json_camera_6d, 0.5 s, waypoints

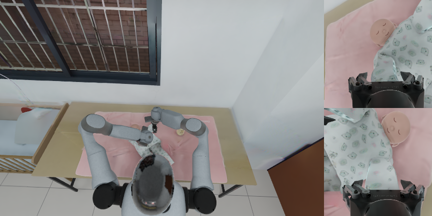R -85 181 1372, -17 46 87, -23 -88 42, 93. L -231 271 1269, -40 25 88, 88 36 30, 83. Camera 1312, 2 -64 -77
{"right": {"position": [-0.085, 0.181, 1.372], "rotation": [-0.958, 0.123, -0.258, -0.227, -0.878, 0.422], "gripper": 0.093}, "left": {"position": [-0.231, 0.271, 1.269], "rotation": [0.243, -0.898, 0.367, 0.882, 0.362, 0.303], "gripper": 0.083}}

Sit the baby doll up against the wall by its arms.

{"right": {"position": [-0.086, 0.181, 1.372], "rotation": [-0.960, 0.115, -0.255, -0.218, -0.879, 0.425], "gripper": 0.030}, "left": {"position": [-0.231, 0.271, 1.270], "rotation": [0.236, -0.898, 0.371, 0.885, 0.357, 0.300], "gripper": 0.008}}
